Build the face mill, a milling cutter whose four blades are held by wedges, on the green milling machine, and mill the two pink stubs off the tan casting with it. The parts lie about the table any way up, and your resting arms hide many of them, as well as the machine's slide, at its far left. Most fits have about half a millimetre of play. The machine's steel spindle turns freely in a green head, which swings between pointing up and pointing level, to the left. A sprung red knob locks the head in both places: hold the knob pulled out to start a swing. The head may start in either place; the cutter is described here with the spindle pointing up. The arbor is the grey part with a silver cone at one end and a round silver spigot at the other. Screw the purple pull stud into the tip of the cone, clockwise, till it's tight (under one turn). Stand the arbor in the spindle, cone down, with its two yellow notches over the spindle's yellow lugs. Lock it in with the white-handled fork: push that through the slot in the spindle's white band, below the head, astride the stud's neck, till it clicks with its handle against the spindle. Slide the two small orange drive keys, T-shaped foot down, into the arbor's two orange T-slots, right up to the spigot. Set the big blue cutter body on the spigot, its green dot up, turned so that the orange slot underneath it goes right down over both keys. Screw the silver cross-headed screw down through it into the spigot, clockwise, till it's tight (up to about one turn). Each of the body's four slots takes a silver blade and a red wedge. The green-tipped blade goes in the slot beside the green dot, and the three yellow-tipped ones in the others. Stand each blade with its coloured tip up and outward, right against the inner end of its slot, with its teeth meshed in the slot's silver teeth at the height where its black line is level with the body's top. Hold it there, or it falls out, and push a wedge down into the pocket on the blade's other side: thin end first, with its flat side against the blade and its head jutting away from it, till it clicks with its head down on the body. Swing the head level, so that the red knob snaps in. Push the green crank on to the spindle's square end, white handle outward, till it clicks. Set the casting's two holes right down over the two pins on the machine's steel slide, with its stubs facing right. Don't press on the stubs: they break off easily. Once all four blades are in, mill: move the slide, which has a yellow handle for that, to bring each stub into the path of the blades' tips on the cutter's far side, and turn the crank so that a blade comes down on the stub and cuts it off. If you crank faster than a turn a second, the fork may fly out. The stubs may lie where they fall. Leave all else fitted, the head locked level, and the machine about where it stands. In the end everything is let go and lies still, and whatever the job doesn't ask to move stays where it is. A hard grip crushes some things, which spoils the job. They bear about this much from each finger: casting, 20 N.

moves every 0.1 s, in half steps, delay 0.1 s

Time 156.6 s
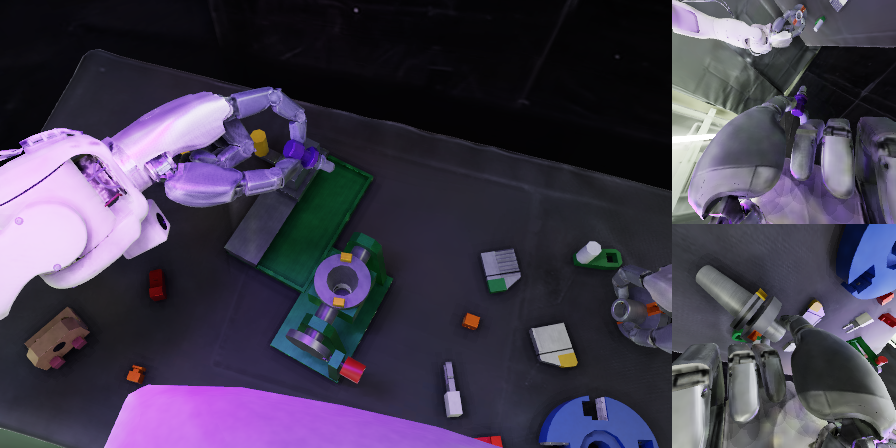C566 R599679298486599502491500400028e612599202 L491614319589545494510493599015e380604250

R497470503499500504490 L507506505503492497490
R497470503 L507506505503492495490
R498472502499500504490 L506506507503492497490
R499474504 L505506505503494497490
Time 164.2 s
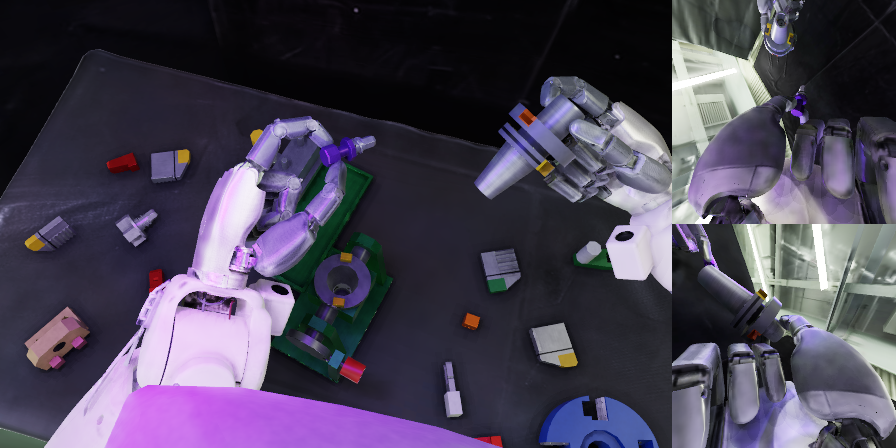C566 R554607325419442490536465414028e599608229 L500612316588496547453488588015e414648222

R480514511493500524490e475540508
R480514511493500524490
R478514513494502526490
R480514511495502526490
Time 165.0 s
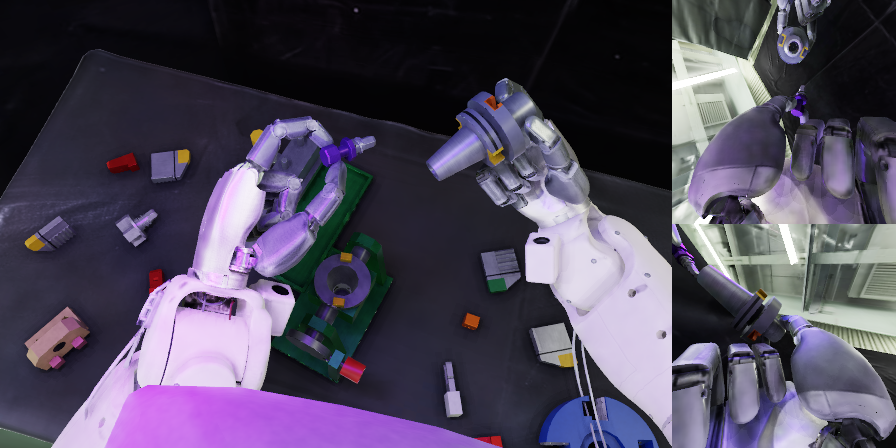C566 R546613330446416498547472416028e589621234 L500612316588496547453488588015e416649221

R482512510495500522490
R483510508496500519490
R487508507496502517490
R487506507495500515490
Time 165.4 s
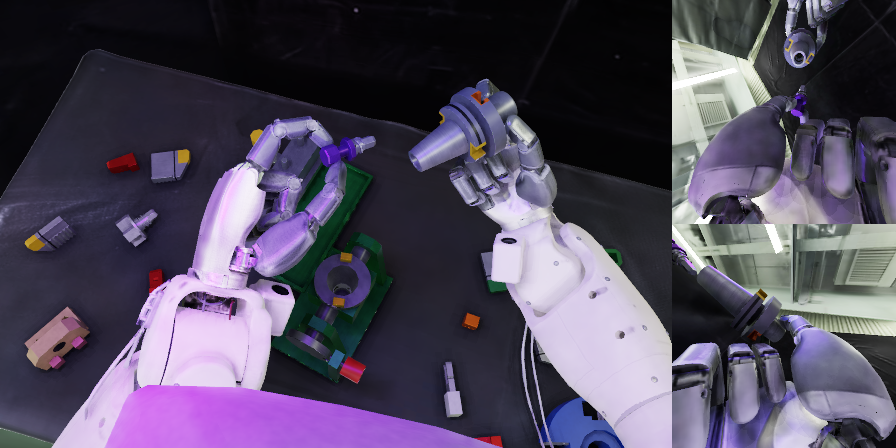C566 R543616332460408502551476417028e582627235 L500612316588496547453488588015e416649221

R489506507497500515490e471526498
R489506505499500513490e470528496 Le510504490
R489508505496500511490 Le512504489
R491504504496500511490
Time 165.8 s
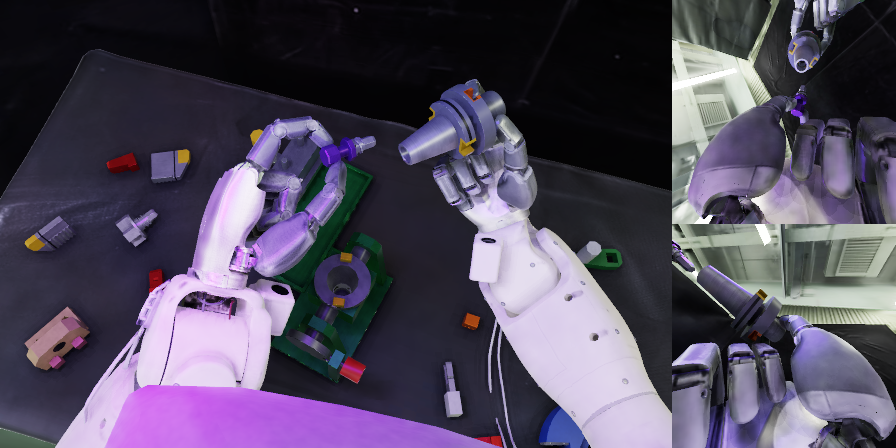C566 R540618333469405505552479417028e577631235 L500612316588496547453488588015e417649220

R491504504498500511490
R493502504500500508490
R495502503499500506490
R495502503499500506490
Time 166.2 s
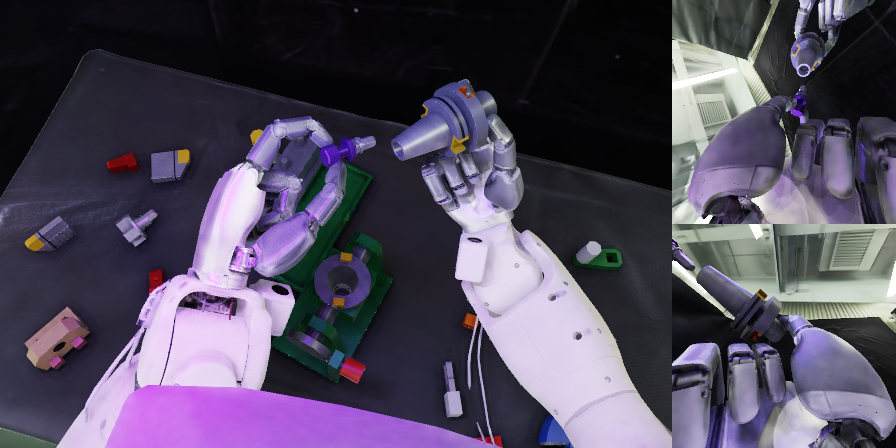C566 R539619334475403506554481418028e574633235 L500612316588496547453488588015e417649220

R494502501499500506490e480516494
R494502501497500507490e480518494
R495504503497500507490
R495502503500500508490 Le508502492
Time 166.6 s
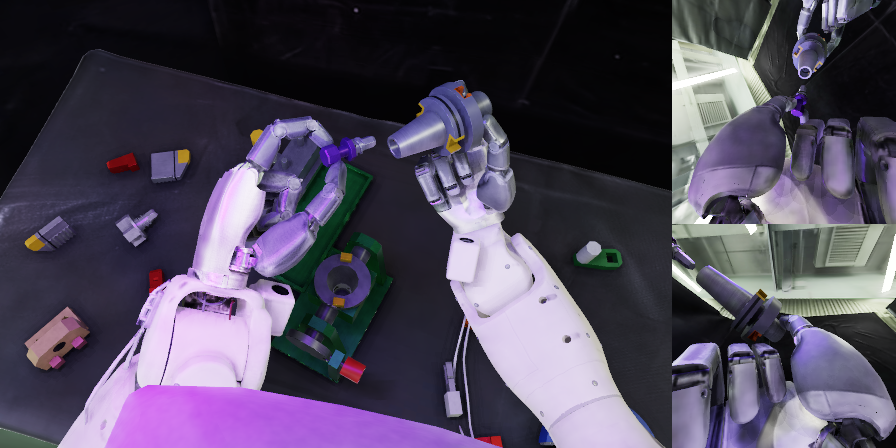C566 R538620335480402508554482418028e571635234 L500612316588496547453488588015e418649219

R495502503500500508490 Le510504492
R495502503499500506490
R494502501499500506490
R494502501497500507490
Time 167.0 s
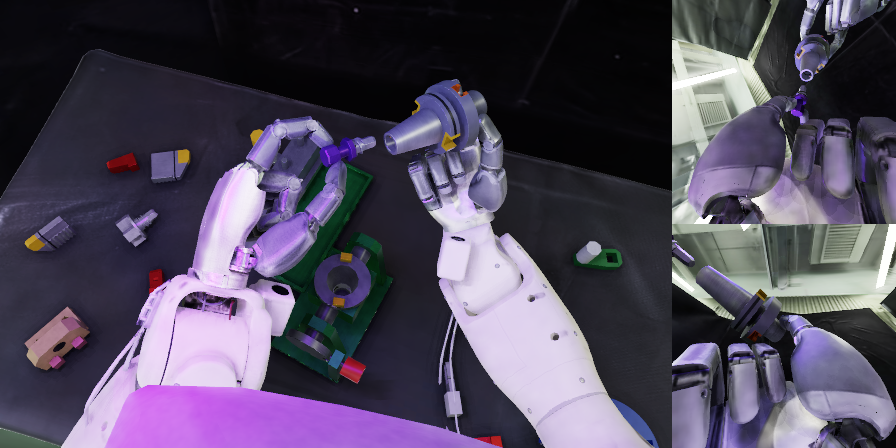C566 R537620335485402509555484418028e568636235 L500612316588496547453488588015e419650218

R495502503497500507490
R497500503
Re487508497
Re489508496
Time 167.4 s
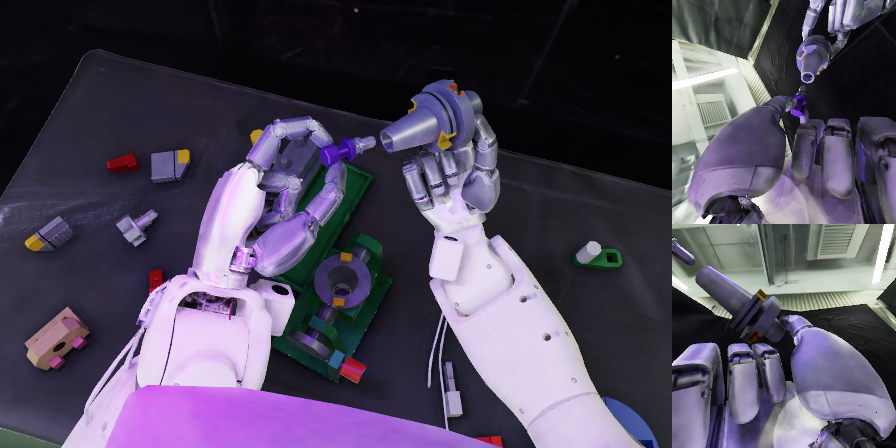C566 R536621336488401510555485418028e567636235 L500612316588496547453488588015e419650218

hold
hold
hold
hold
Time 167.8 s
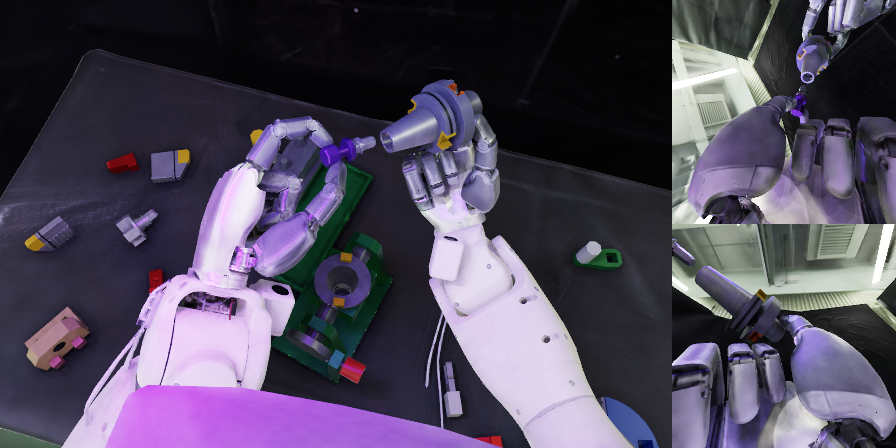C566 R536621336488401510555485418028e566637235 L500612316588496547453488588015e419650218

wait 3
L502502500
L504504499502498500490
L504504501
L504506501500498500490
L506504499
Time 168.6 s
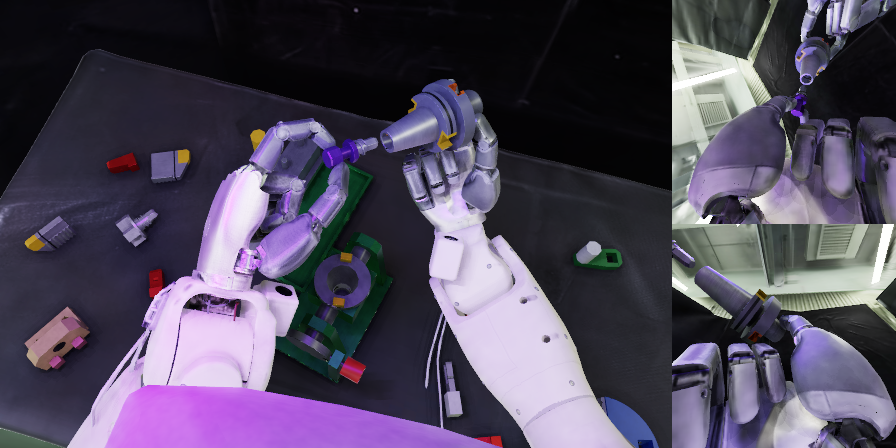C566 R536621336488401510555485418028e566637235 L501612316588496547452488587015e420650218

L506506501500496498490
Re496500501 L502504502e501500504
L502502500
L504504501
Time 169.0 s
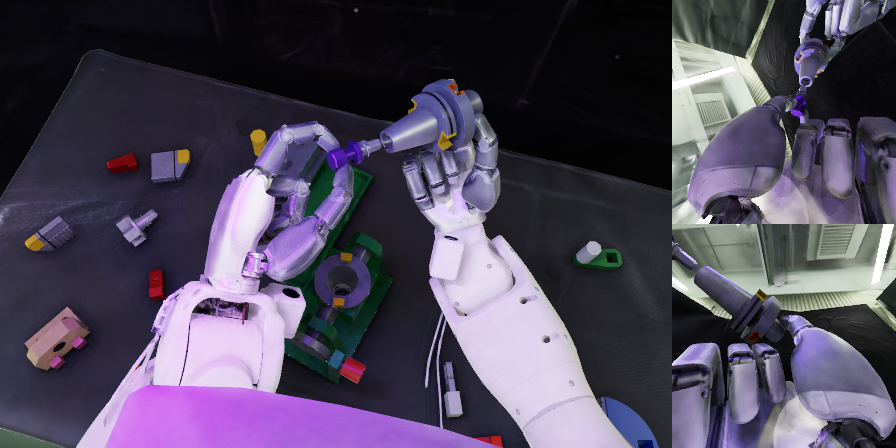C566 R536621336488401510555485418028e566638235 L502613316587495549451488586015e421650218

Re498500502 L502504502e497500507
L502502500500496500490
L502504500
L502502502
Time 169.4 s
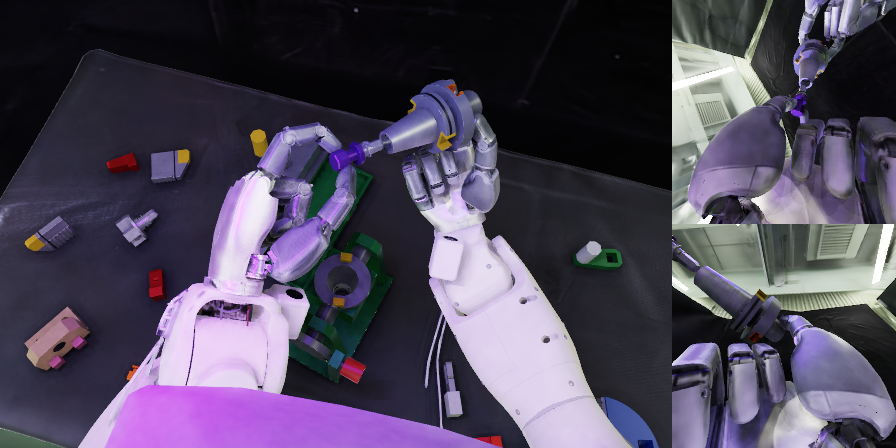C566 R536621336488401510556485418028e566638235 L502614316586495550449488585015e421650219

hold
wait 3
Re496500501 Le490496508
L500504498502500498490
L498506498503500495490
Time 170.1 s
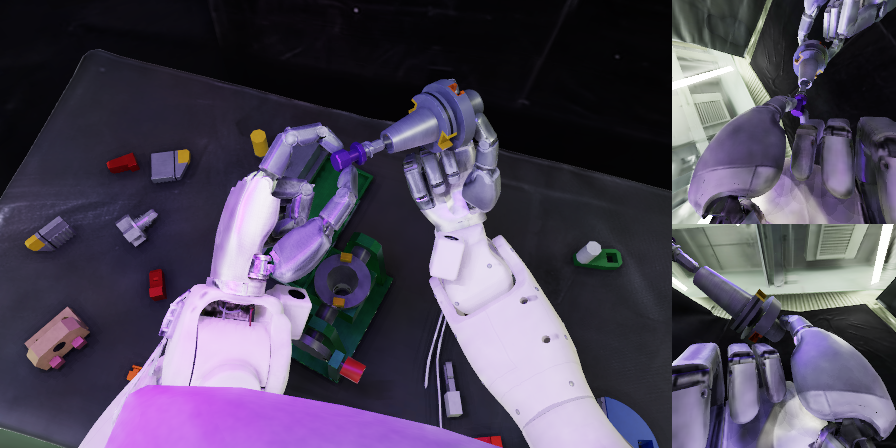C566 R536621336488401510555485418028e566638234 L503614316586494551449488585015e420650219

L498506498
hold
hold
hold
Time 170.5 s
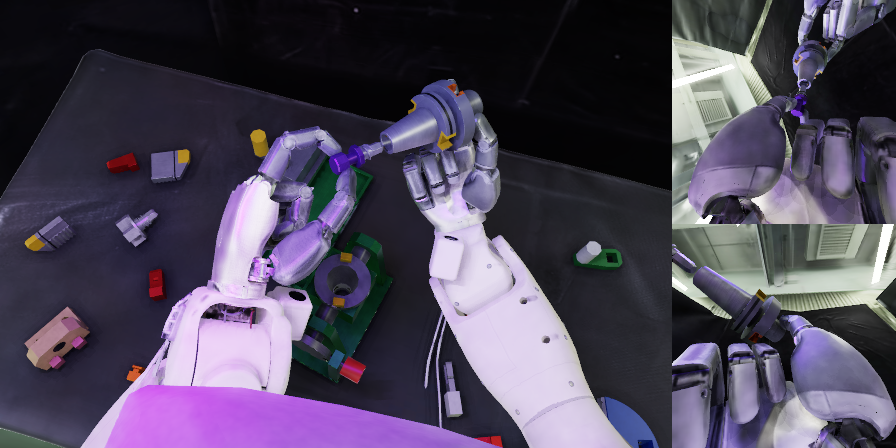C566 R536621336488401510555485418028e566638234 L502615316586493551449488585015e420650219

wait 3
L502500502
L505500503
L507500503
L505502503
L505502505
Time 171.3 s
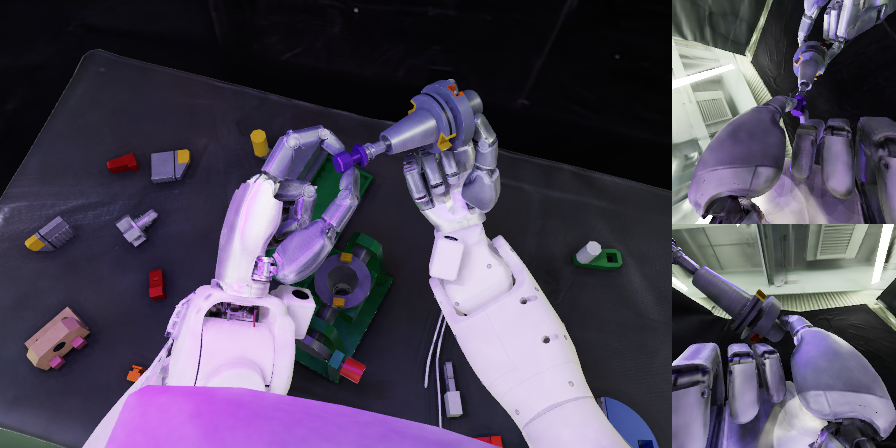C566 R536621336488401510555485418028e566638234 L503615316586492550449488585015e421650220

L507500505
L507500503
L505502503
L505502505
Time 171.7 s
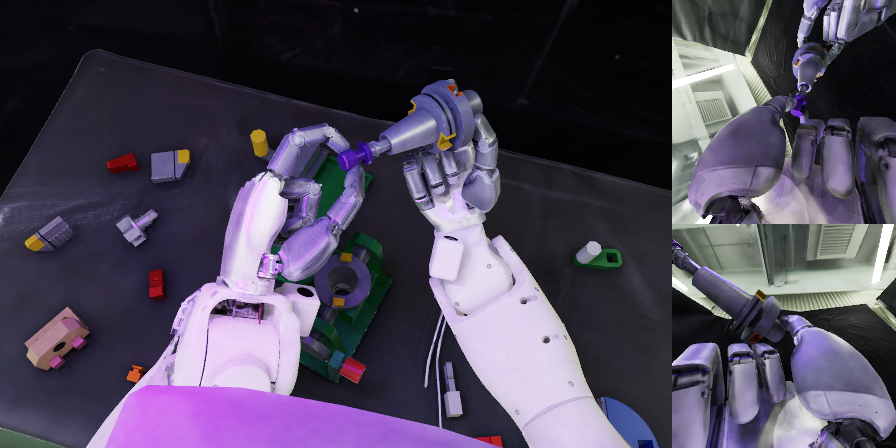C566 R536621336488401510555485418028e566638234 L504615317586492550449488585015e422651220

L505500505
L507500503
L507502503
L505500505
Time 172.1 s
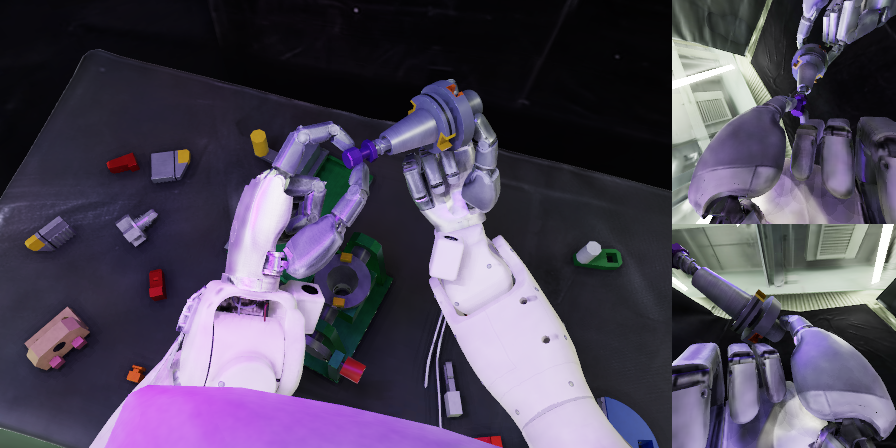C566 R536621336488401510555485418028e566638234 L505616318586492551449488585015e423651221

L507500505
L507502503e514504497
L505502503e513504495
L505500503
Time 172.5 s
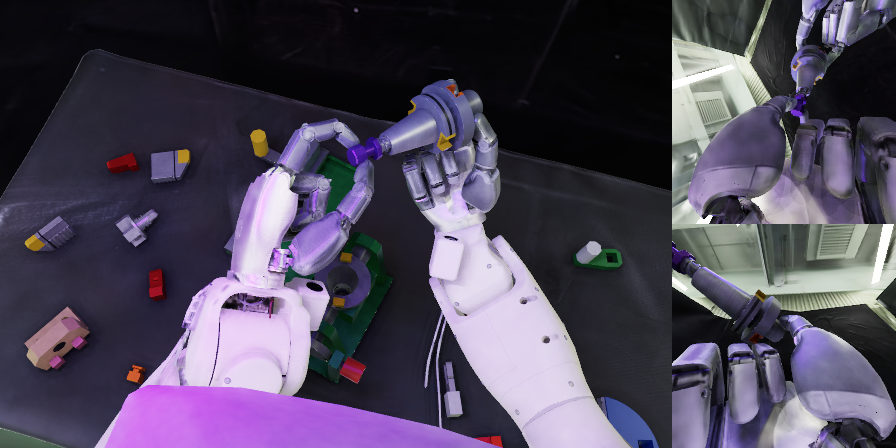C566 R536621336488401510555485418028e566638234 L507616318586492551449488585015e425651221

L507500503
L507502505
R496500499 L500500500
R493500497 L500500500
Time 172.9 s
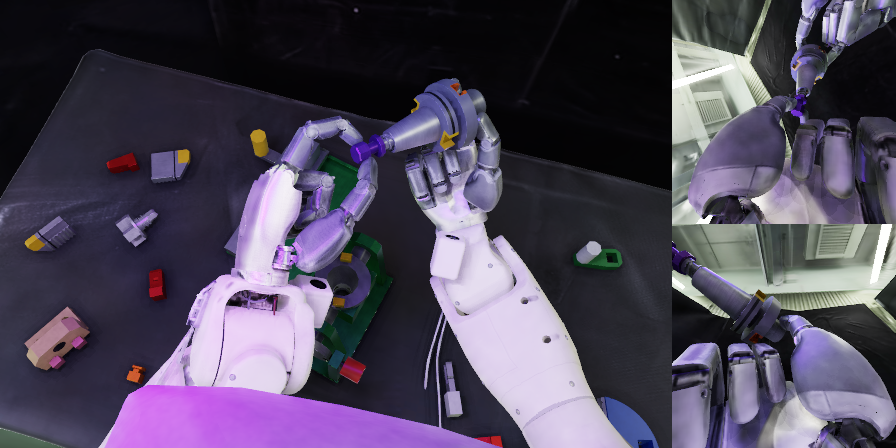C566 R537621336489401510555485418028e566638234 L507616319586492551449488585015e426651222

R496500499
R496500499 L500502500
R495500497
R495500497
R496500499
R496500499 L504502501
R496500499 L507502503
R496498499 L509502502
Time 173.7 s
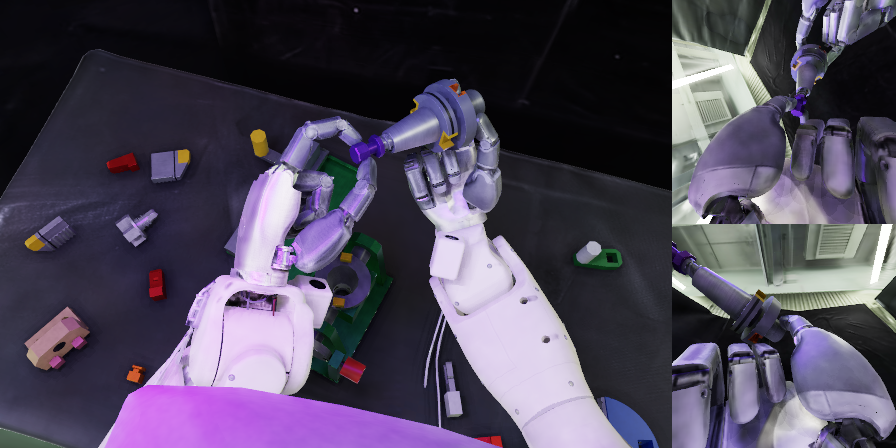C566 R537621336489401510555485418028e565638234 L507616319586492551449488585015e426651222

R493498497 L506504501
R491500496 L500500500
R491500496
R491500498 L500502500
